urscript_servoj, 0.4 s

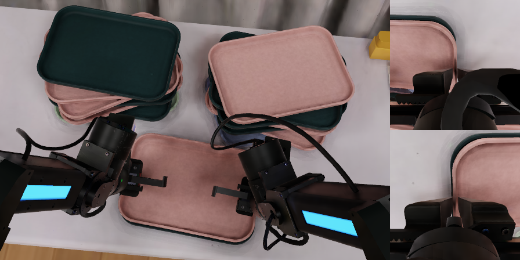R joints 24 104 38 -4 7 34, 299 -129 29, 36 4 -93, 17 98 11, 6. L joints -26 111 44 5 -2 -15, 342 97 29, 43 -17 -89, 18 98 -10, 6. Camera 0 1 898, 44 -2 -90, 1 -100 3
servoj([0.4173, 1.8133, 0.6674, -0.0760, 0.1238, 0.5997]) # right
rq_move(236) # right
servoj([-0.4509, 1.9362, 0.7596, 0.0912, -0.0398, -0.2683]) # left
rq_move(236) # left

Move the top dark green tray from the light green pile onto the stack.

servoj([0.4163, 1.7680, 0.6805, -0.1424, 0.1220, 0.5973]) # right
rq_move(134) # right
servoj([-0.4514, 1.8971, 0.7829, 0.0087, -0.0403, -0.2675]) # left
rq_move(132) # left
